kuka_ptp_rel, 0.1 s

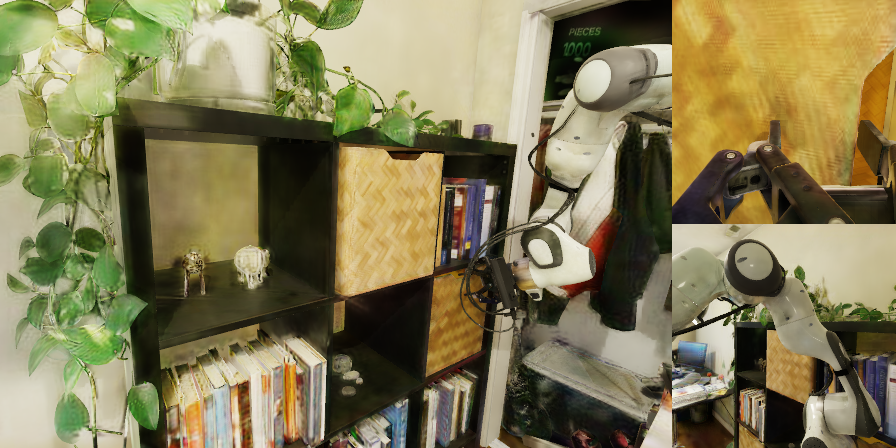R joints -21 40 -9 -121 139 128 -69, 613 -250 280, 90 7 -44, 44 -2 90, 59. Camera 78 695 646, 77 -61 -18, -61 -79 3

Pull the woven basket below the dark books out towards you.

PTP_REL {A1 0.08, A2 0.09, A3 -0.03, A4 0.13, A5 -0.11, A6 0.24, A7 0.08}
GRIP(57.9)
